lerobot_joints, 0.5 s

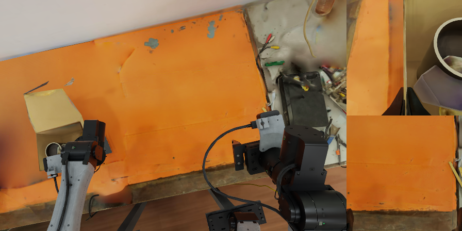R joints -13 77 98 -83 -6 -10, 277 -275 312, 47 0 -88, -2 -100 -1, 98. L joints -12 110 84 -75 -43 -108, 336 272 124, 1 69 -72, 100 1 2, 3. Camera 307 -84 890, 13 -1 -99, -23 -97 -2
{"right_j1.pos": -13.0, "right_j2.pos": 76.8, "right_j3.pos": 97.8, "right_j4.pos": -83.2, "right_j5.pos": -6.3, "right_j6.pos": -10.4, "right_grip.pos": 100, "left_j1.pos": -12.5, "left_j2.pos": 110.1, "left_j3.pos": 83.8, "left_j4.pos": -74.8, "left_j5.pos": -42.6, "left_j6.pos": -108.0, "left_grip.pos": 3}

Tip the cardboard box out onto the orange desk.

{"right_j1.pos": -13.0, "right_j2.pos": 76.8, "right_j3.pos": 97.8, "right_j4.pos": -83.2, "right_j5.pos": -6.3, "right_j6.pos": -10.4, "right_grip.pos": 100, "left_j1.pos": -12.6, "left_j2.pos": 108.6, "left_j3.pos": 84.1, "left_j4.pos": -75.2, "left_j5.pos": -43.9, "left_j6.pos": -109.3, "left_grip.pos": 0}
